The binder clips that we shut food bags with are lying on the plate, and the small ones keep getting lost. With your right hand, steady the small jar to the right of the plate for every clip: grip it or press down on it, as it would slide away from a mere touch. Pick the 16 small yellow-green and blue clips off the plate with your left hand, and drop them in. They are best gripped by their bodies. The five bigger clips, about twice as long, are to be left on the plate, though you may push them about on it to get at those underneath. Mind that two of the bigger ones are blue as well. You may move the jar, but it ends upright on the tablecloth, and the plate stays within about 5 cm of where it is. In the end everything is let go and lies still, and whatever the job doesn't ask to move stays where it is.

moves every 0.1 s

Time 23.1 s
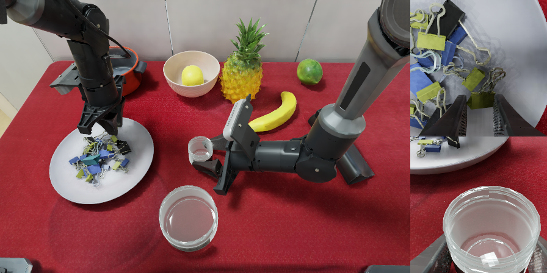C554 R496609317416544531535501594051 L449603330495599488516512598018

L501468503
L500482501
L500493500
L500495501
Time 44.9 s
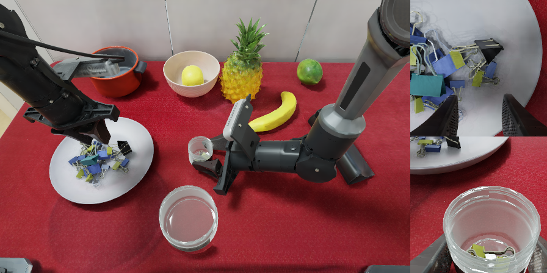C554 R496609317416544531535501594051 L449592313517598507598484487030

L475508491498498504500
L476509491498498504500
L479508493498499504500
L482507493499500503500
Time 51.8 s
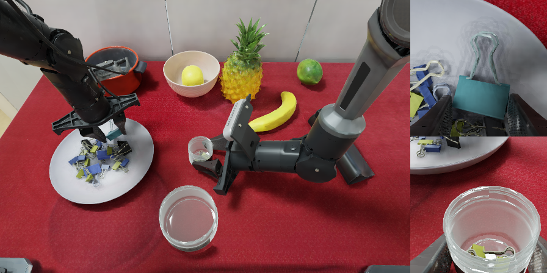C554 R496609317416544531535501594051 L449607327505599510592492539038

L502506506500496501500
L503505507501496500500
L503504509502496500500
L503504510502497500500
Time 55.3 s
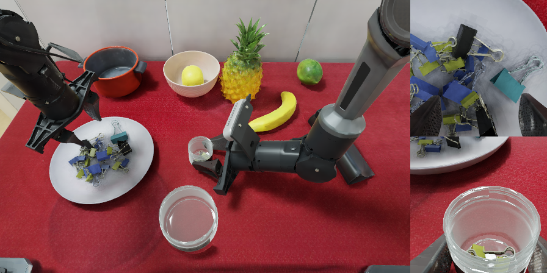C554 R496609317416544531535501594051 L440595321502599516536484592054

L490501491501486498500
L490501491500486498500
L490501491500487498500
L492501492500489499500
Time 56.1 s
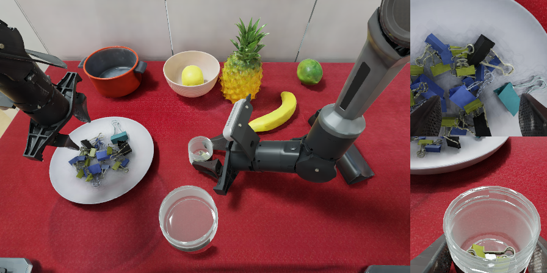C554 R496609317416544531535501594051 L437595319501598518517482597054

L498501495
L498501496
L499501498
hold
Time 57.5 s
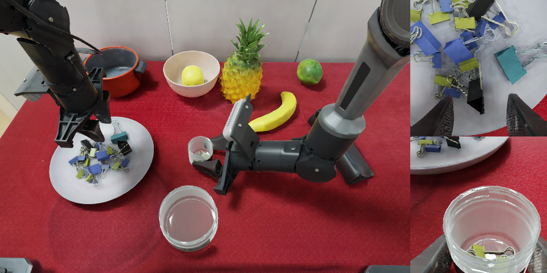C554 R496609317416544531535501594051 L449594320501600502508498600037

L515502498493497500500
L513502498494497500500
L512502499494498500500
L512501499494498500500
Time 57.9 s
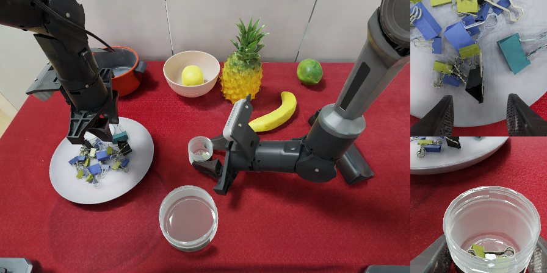C554 R496609317416544531535501594051 L453594320501600497506502600037

L512501499495498500500
L510501498496498500500
L507501497497499500500
L505501497497499500500
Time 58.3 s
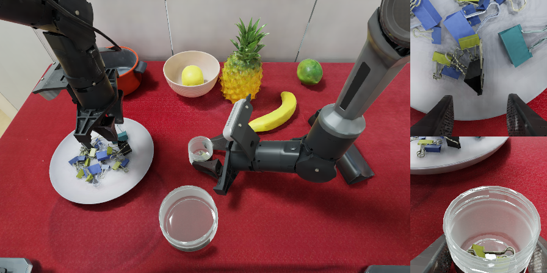C554 R496609317416544531535501594051 L455594320502600495504505600037

L504501498
L504501498
L503500498
L502500498
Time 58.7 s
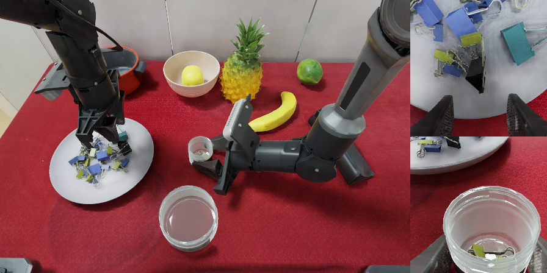C554 R496609317416544531535501594051 L455594320502600494504506600037

L502500499
hold
hold
hold
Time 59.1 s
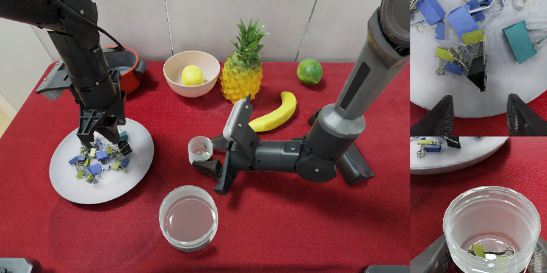C554 R496609317416544531535501594051 L456595320502600493504507600037

hold
L501507498
L502513496
L502519497
L501523497
L500522498
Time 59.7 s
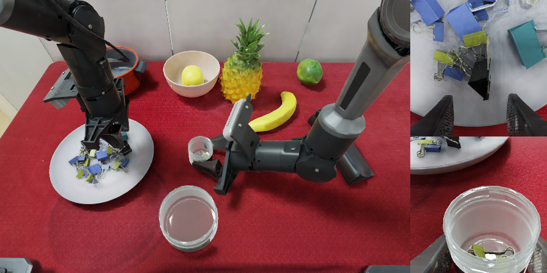C554 R496609317416544531535501594051 L456600319501600492504507600037

L500520498
L499516498
L499511498
L499509498
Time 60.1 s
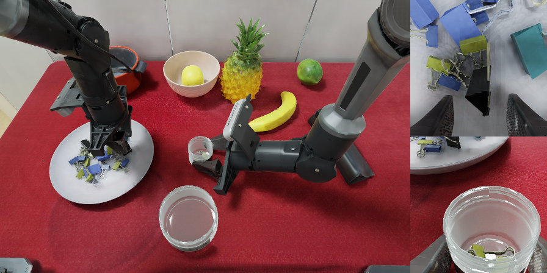C554 R496609317416544531535501594051 L457604319501600493503507600037

L499510498
L499511498
L499512498
L499511498
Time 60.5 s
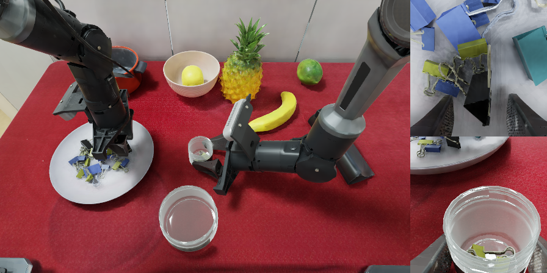C554 R496609317416544531535501594051 L457606319502600493503507600037

L499508498
L499505498
L499503498
L499503498
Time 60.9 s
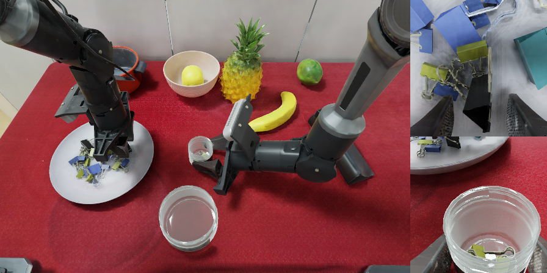C554 R496609317416544531535501594051 L457608319502600493503507600037

L499502498
hold
hold
hold
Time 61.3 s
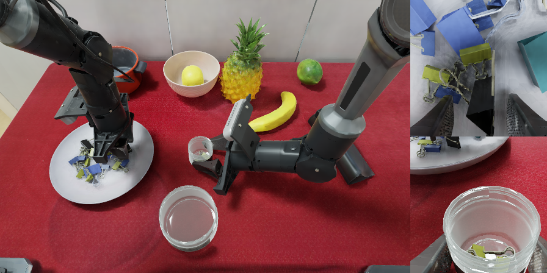C554 R496609317416544531535501594051 L456608318501600493503507600037

hold
L500500500500500500495
L500500500500500500495
L500500500500500500490
L500500500500500500490
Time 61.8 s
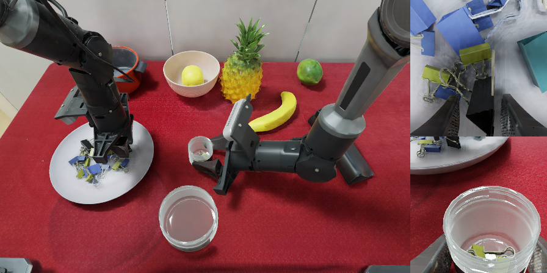C554 R496609317416544531535501594051 L456608318502600493503507600028

L500500500500500500490
L500500500500500500490
L500500500500500500490
L500500500500500500495
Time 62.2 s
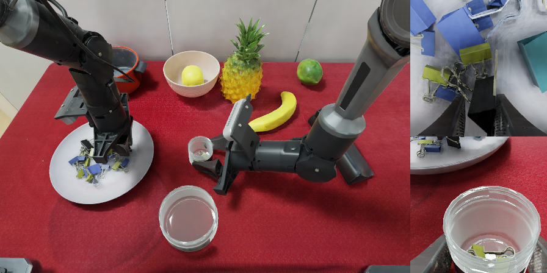C554 R496609317416544531535501594051 L456608318502600493503507600020

L500500500500500500495
L500495500500506500495
L501491500500511500505
L502490501500517500500
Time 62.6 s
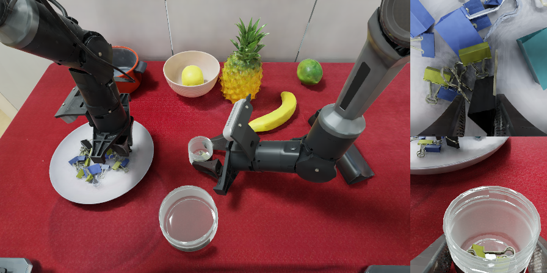C554 R496609317416544531535501594051 L456608318501600492510508599020

L502490503501521500500
L504491505502523500500
L504491507502524500500
L504492507502524500500
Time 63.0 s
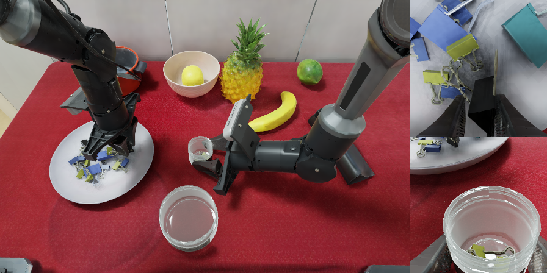C554 R496609317416544531535501594051 L458607318500600492533507594020

L504493507501523500500
L504494507501523500500
L504495507501524501500
L504497506500524501500
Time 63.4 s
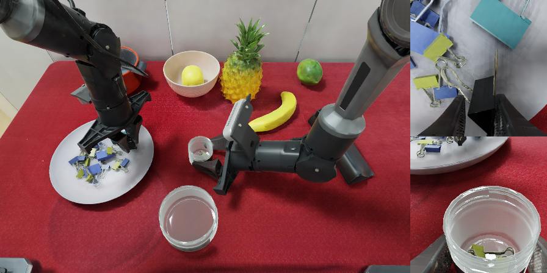C554 R496609317416544531535501594051 L459606319499600493556506583020

L503497506500524501500
L503497506500523501500
L504497506500523501500
L504498506500524501500
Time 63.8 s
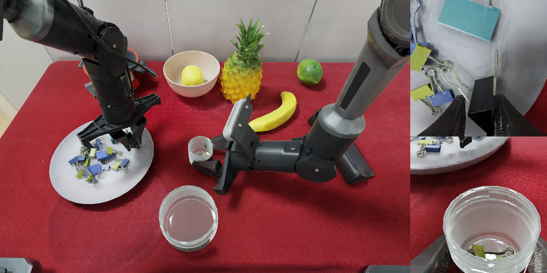C554 R496609317416544531535501594051 L461606320498600493575506566020

L504498506500524501500
L504499507500522501500
L504501507500521501500
L503500506501514501500
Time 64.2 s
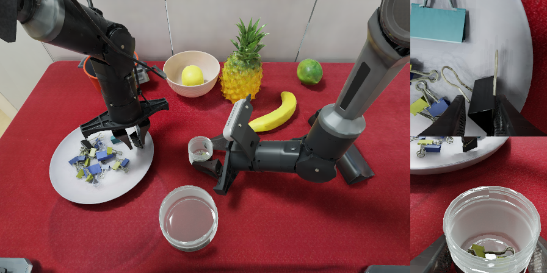C554 R496609317416544531535501594051 L462606321496600493588507546020

L501499505501508501500
L501498504501503501500
L501498504
L500498504
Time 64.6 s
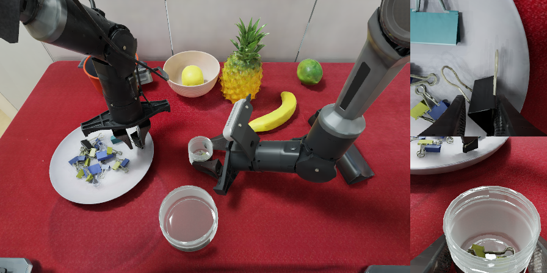C554 R496609317416544531535501594051 L462606321496600493590507543020

L500498504
L500498503
L500499502
hold
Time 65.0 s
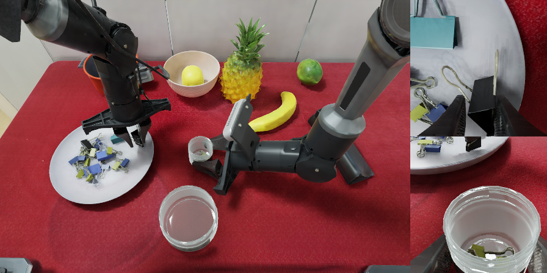C554 R496609317416544531535501594051 L462606322495600494590507542020

hold
hold
hold
L500500500500500499518
L500500500500500499518
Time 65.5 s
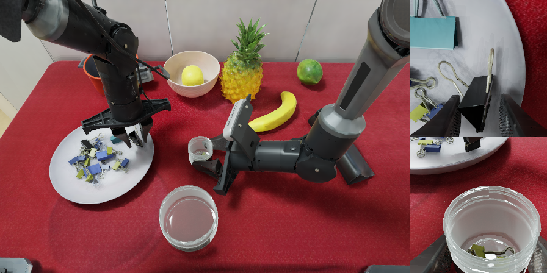C554 R496609317416544531535501594051 L462606322495600494591507542031

L500500500500500500510
hold
hold
hold
L498483501500502499500
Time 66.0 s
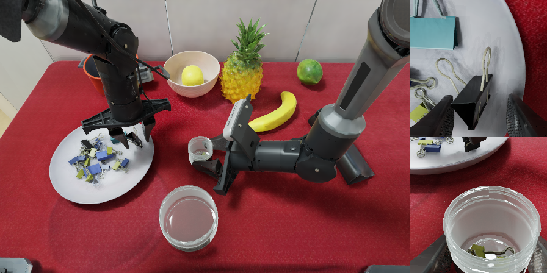C554 R496609317416544531535501594051 L462606322495600493591507541037

L496467501499504499500
L496468501499512499500
L495478501499518498500
L494489499498522498500
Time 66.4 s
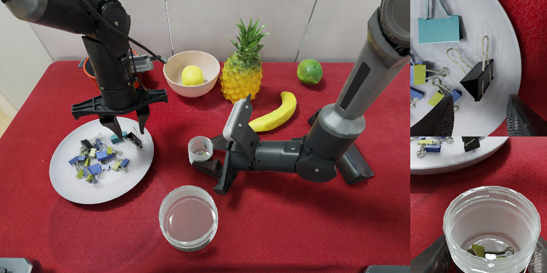C554 R496609317416544531535501594051 L461598322495600493596507528037

L494493499498523498500
L494494498498523497500
L494495498498523497500
L493496498498523497500
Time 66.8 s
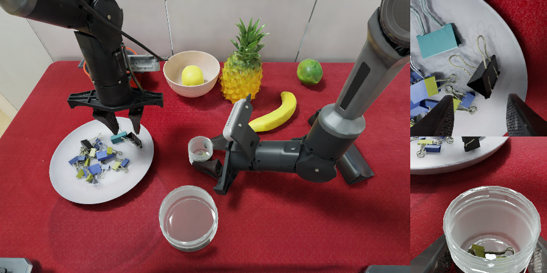C554 R496609317416544531535501594051 L459597323496600492600504501037

L492497496498523497500
L491498495497523497500
L492498495497524497500
L492499495498524498500
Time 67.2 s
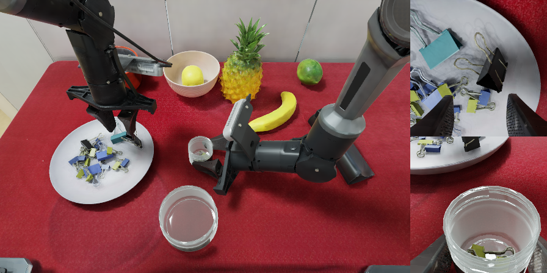C554 R496609317416544531535501594051 L457596323497600491597501478037

L492499495498524497500
L492499495498523497500
L492498496498523497500
L492498496498523497500
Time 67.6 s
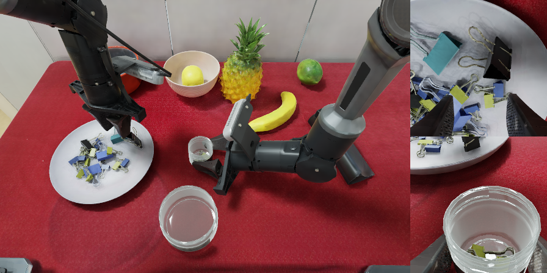C554 R496609317416544531535501594051 L455596322497599490586497449037

L492498495498523497500
L492499495497523497500
L492499494497524497500
L492499494497524496500
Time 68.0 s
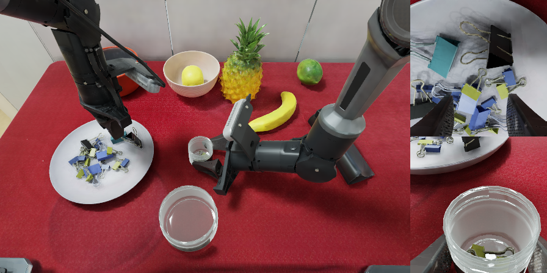C554 R496609317416544531535501594051 L453596322497599489569493428037

L493499494498523496500
L493499495498523496500
L493499495498523496500
L492499495498523496500
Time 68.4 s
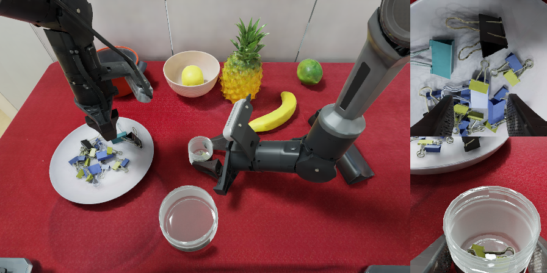C554 R496609317416544531535501594051 L451596321498599488550490414037

L492499495498523496500
L493499494498523496500
L493499494498524496500
L495499494498516497500
